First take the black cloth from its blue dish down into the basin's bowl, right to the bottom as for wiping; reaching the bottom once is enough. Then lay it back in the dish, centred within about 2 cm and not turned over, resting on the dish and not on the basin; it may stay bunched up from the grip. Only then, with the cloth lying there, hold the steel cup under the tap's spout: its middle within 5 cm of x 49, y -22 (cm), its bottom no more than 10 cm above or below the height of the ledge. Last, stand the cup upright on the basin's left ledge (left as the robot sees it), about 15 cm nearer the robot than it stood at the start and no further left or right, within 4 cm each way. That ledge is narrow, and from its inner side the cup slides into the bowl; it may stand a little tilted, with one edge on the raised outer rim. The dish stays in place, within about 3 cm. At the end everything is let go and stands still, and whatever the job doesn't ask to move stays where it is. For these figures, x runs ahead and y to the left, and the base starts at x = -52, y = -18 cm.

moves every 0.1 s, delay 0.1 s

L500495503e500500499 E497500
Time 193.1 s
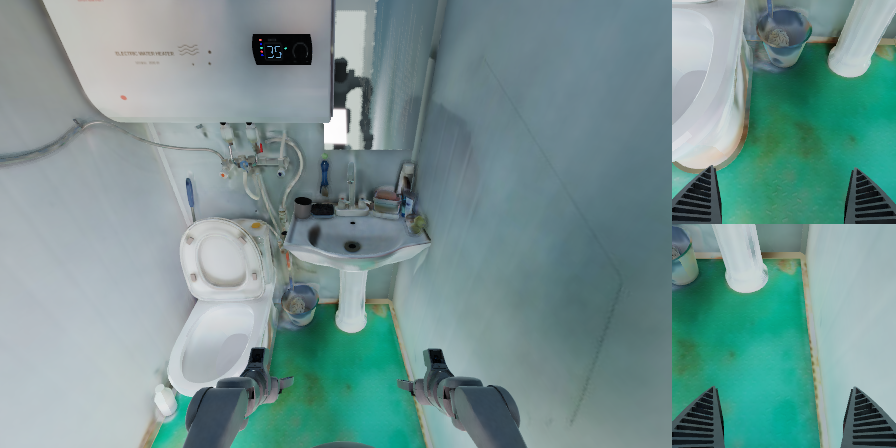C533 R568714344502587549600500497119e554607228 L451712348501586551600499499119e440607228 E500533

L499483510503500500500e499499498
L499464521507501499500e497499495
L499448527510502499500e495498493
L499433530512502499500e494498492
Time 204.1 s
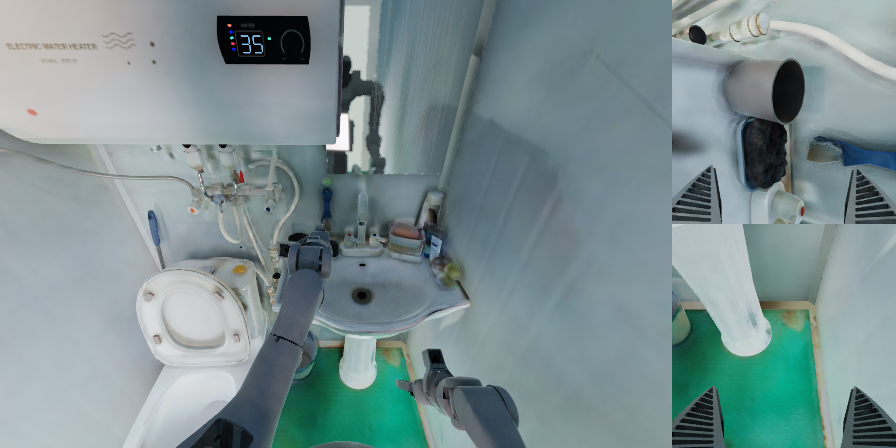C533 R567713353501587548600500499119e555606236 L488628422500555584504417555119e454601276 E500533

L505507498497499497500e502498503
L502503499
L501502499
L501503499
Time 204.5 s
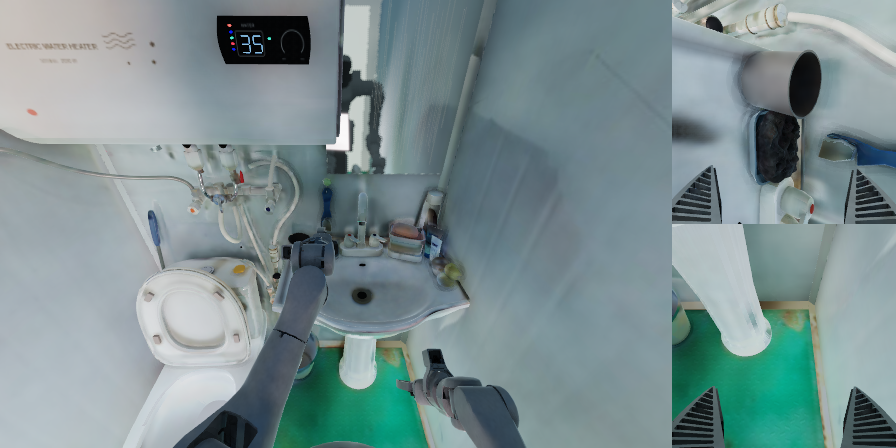C533 R567713353501587548600500499119e555606236 L489629422500557582501418557119e455600277 E500533

L501503499
L500502499
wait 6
L500504504499500500494
L500508508497500500494
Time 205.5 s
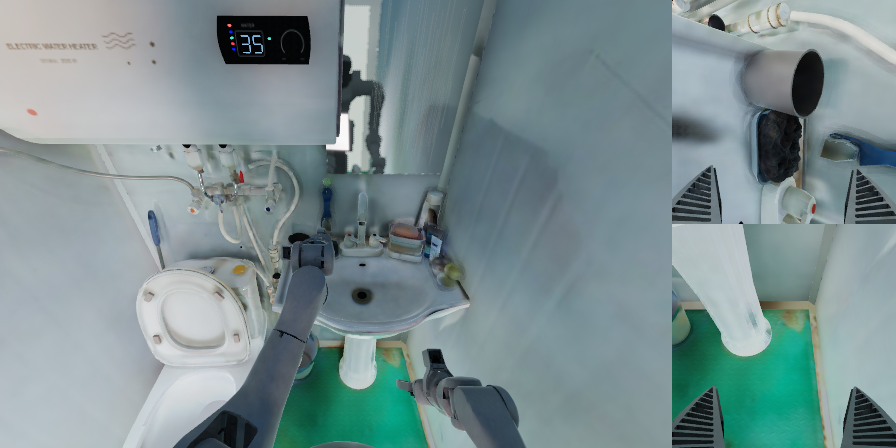C533 R567713353501587548600500499119e555606236 L489632423500558581501419558114e455599279 E500533

L501507511497500501488
L502503508499500501488
L502503508499500500488
L500505509499500500488e495493513
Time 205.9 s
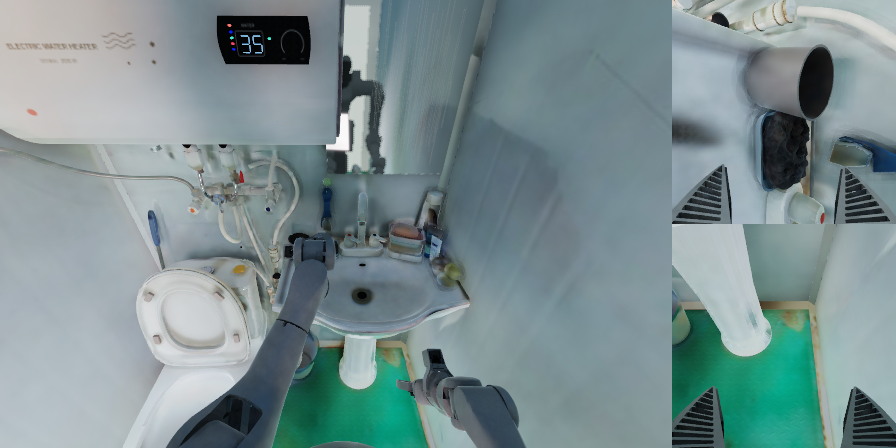C533 R567713353501587548600500499119e555606236 L489634425500561579501421561097e455597283 E500533

L501504510499500500488e493492514
L496503510499500501488
L498502509499500501488
L499503508499500500488
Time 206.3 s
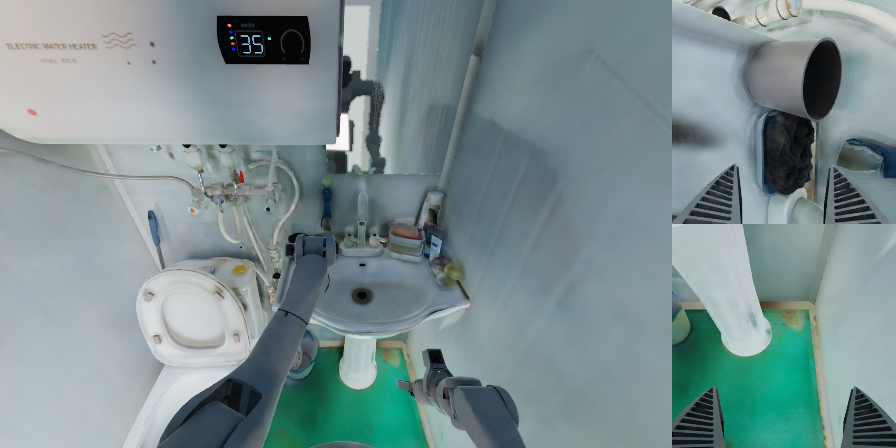C533 R567713353501587548600500499119e555606236 L489637428500563578501422563075e454595287 E500533

L500502508499500500488
L501501507500500500488
L502501506500500500488
L501501504500501500488e495495507
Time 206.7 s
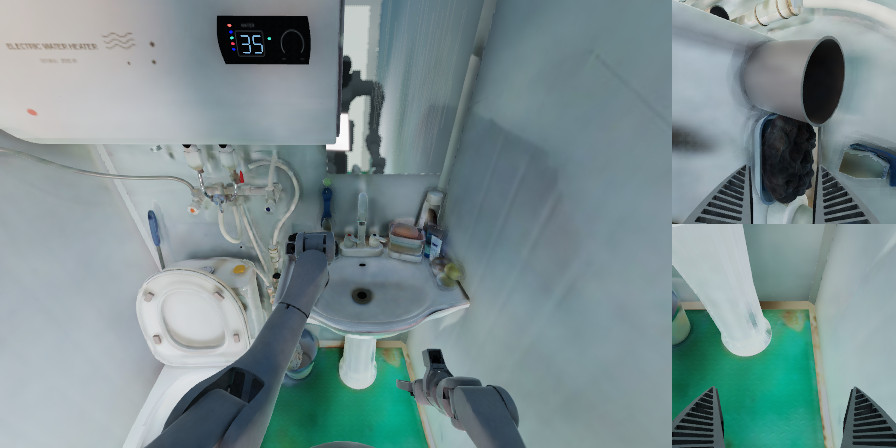C533 R567713353501587548600500499119e555606236 L490639431501564577501423564051e453593290 E500533

L501500504500501500488e494495507
L495500506501499501488
L498501505501499501488
L501501504500500500493
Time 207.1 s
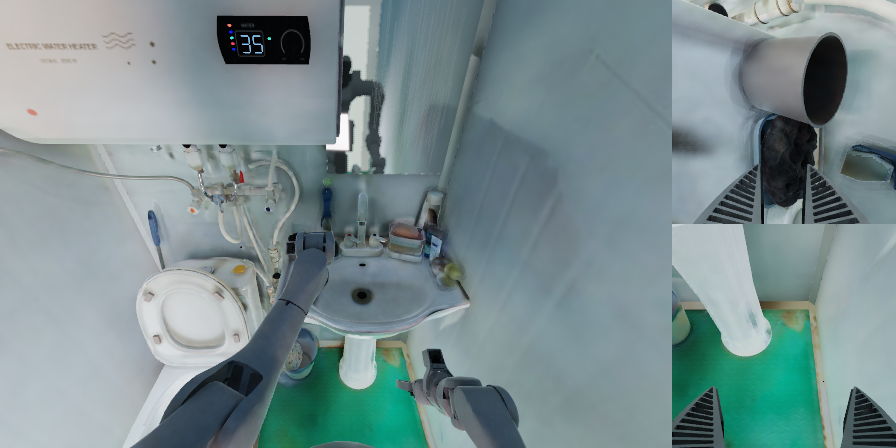C533 R567713353501587548600500499119e555606236 L489640432500564577501423564033e453592291 E500533

L501500504
L501499504
L501500503
L501500503
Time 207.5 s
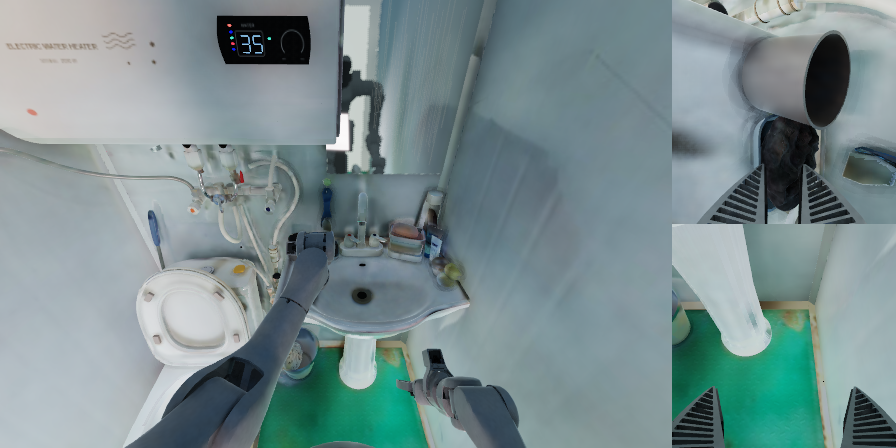C533 R567713353501587548600500499119e555606236 L489641433500564577501423564031e453591292 E500533

L501500503e495496505
L502499503e494496505
L495499504
L497500504
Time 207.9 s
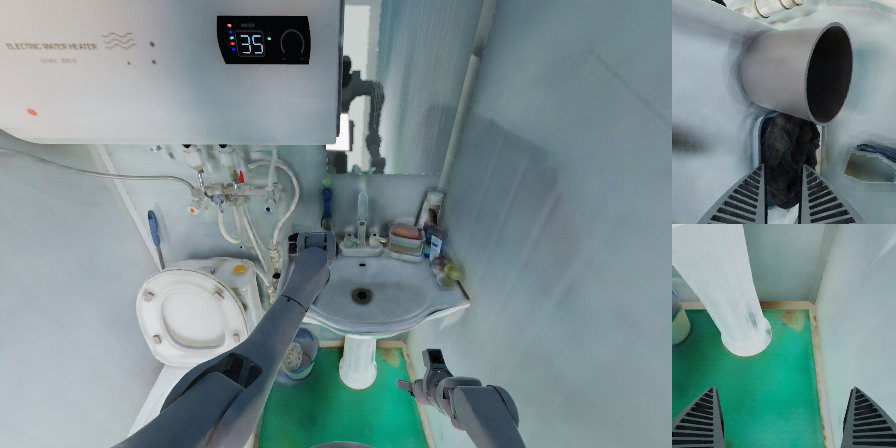C533 R567713353501587548600500499119e555606236 L489641434501564577501423564031e452590294 E500533

L499500503
L500499502
L500499502
L500500503
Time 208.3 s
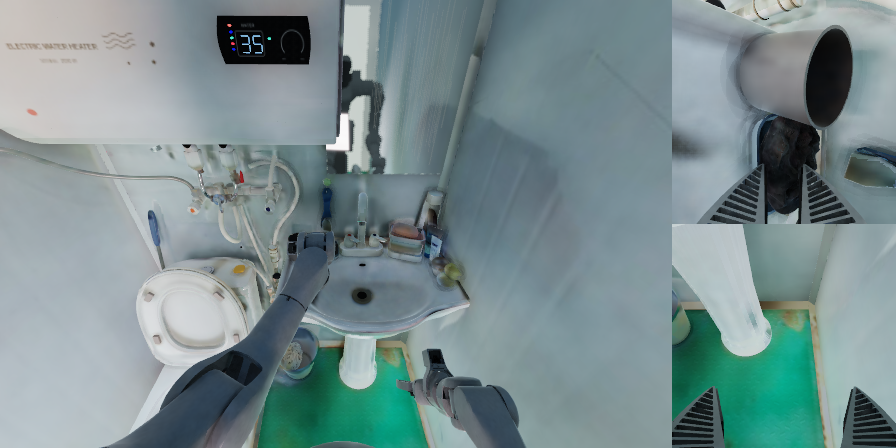C533 R567713353501587548600500499119e555606236 L489642434500564577501423564031e452590294 E500533

L501500503
L501499502501500500494
L501498501501500500494
L501499501500500500488
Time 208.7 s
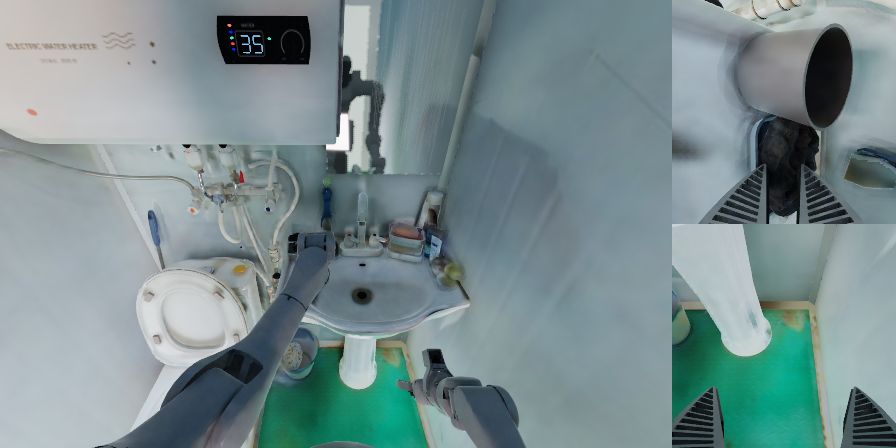C533 R567713353501587548600500499119e555606236 L489642435500564577501423564024e452590295 E500533

L500499500500500500488e497498502
L500499500500500500490
L498498501501500501493
L499497501501500501495
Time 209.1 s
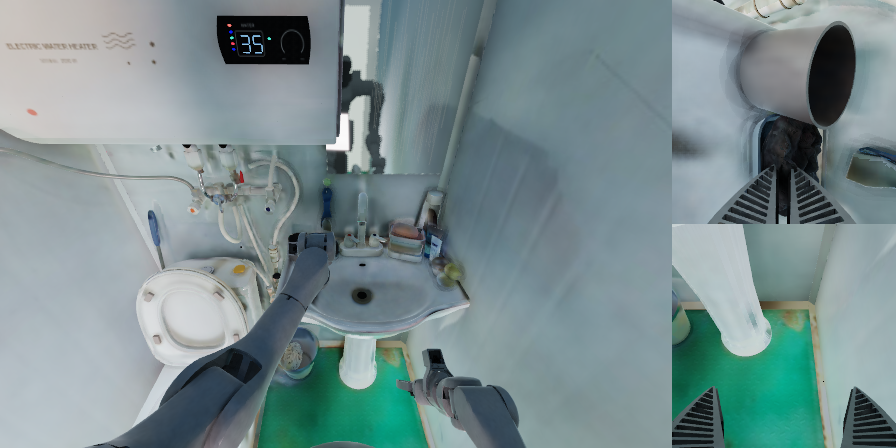C533 R567713353501587548600500499119e555606236 L489642435500564577501423564009e451589295 E500533

L499497501501500500495
L499498501500500500495
L499499501500500500495
L499498501500500500504
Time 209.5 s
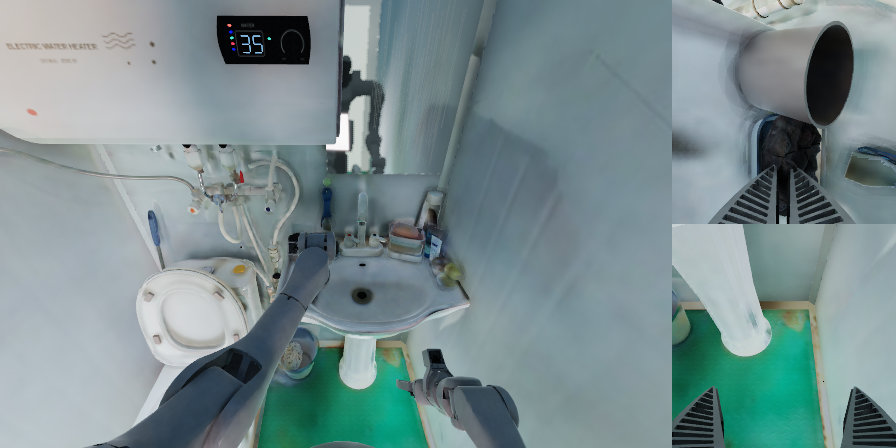C533 R567713353501587548600500499119e555606236 L489642435500564577501423564008e451589295 E500533

hold
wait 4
L502494502502500501500
L504489503503501500500
L506485504504501500500
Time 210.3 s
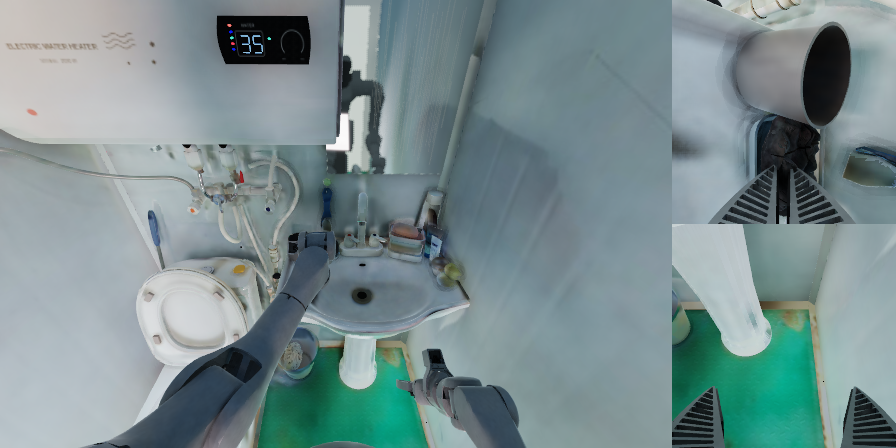C533 R567713353501587548600500499119e555606236 L490640436501563578501422563008e451589295 E500533

L504490502503500500500
L503490501503500501500
L504486501503500500500
L504484502503500500500
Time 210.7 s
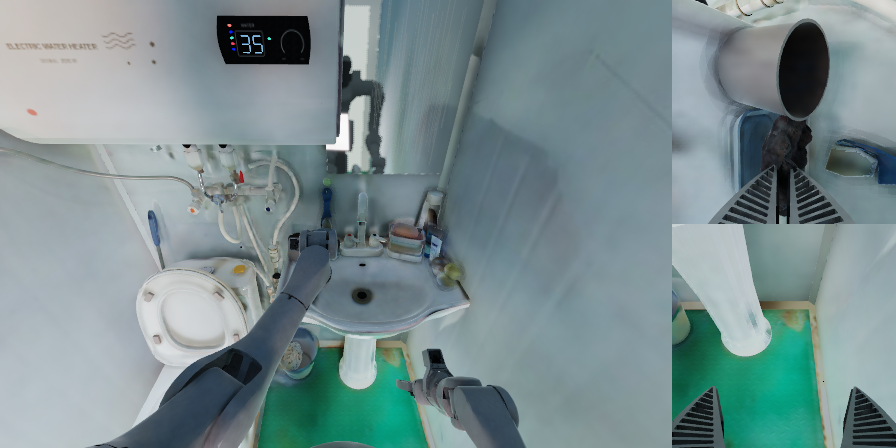C533 R567713353501587548600500499119e555606236 L491635437501560580501420560008e451590295 E500533

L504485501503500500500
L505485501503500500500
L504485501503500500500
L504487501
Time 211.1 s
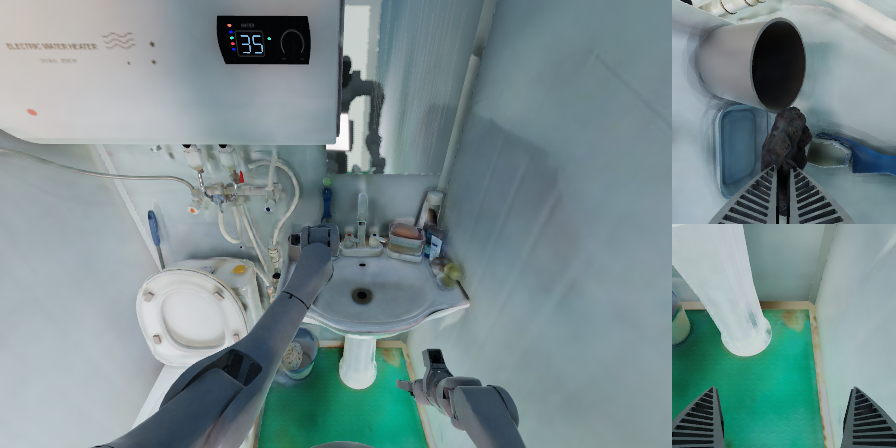C533 R567713353501587548600500499119e555606236 L492629438501557582501418557003e452590294 E500533

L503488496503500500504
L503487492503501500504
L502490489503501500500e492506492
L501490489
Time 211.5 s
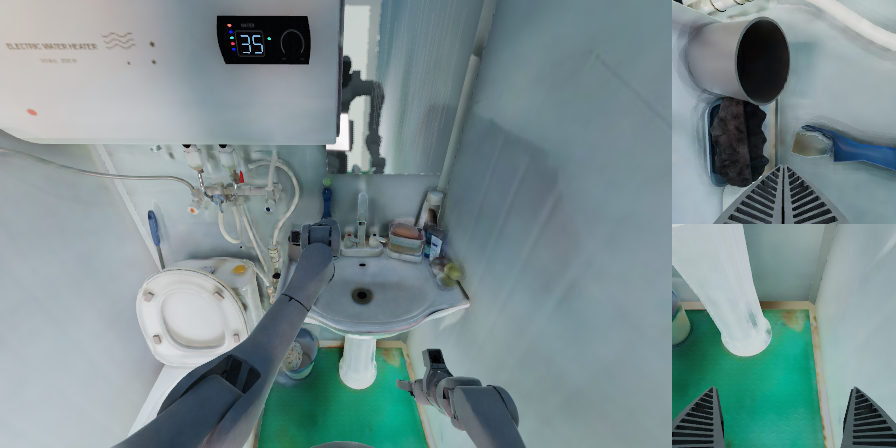C533 R567713353501587548600500499119e555606236 L494624435502553584502416553000e451591292 E500533

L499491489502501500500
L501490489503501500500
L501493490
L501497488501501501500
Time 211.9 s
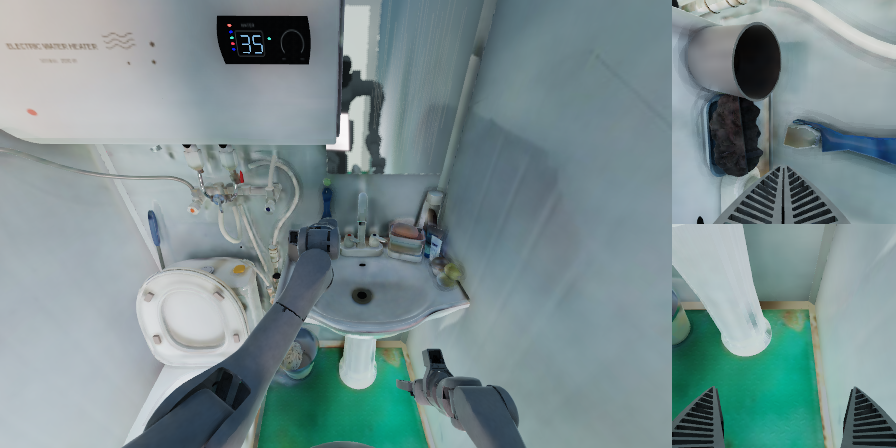C533 R567713353501587548600500499119e555606236 L495620431504551586502414551000e448594289 E500533

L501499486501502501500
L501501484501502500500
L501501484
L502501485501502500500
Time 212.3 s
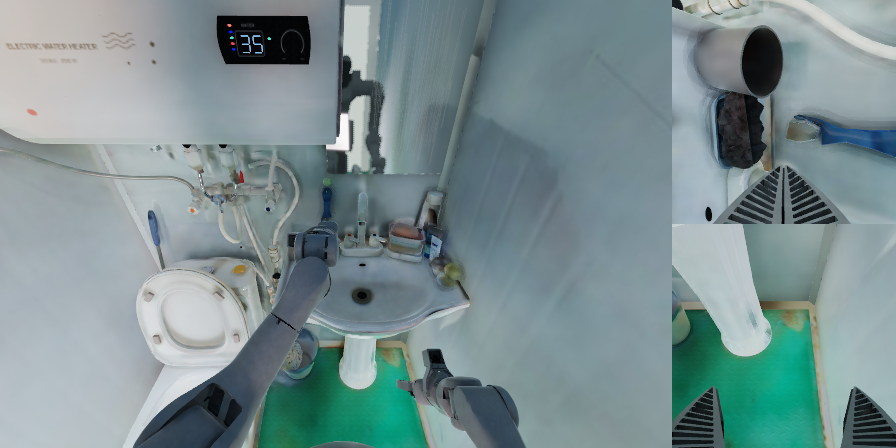C533 R567713353501587548600500499119e555606236 L495619426505550586503413550000e446596285 E500533

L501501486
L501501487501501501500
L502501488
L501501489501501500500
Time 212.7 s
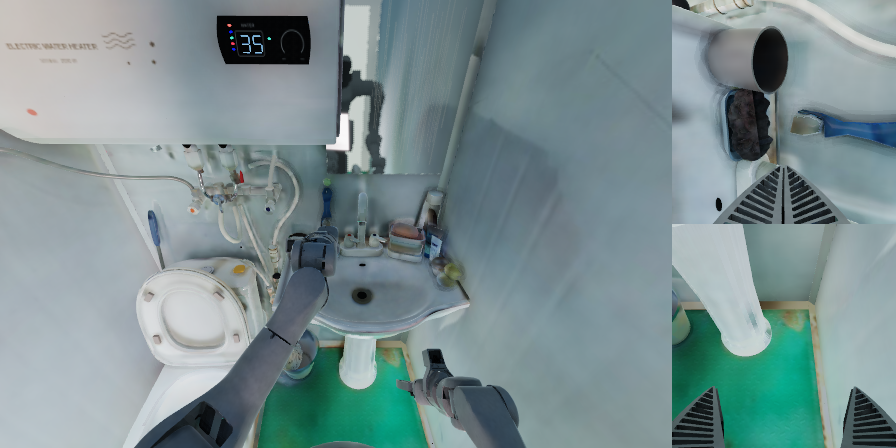C533 R567713353501587548600500499119e555606236 L496619421507549587505413549000e445598281 E500533

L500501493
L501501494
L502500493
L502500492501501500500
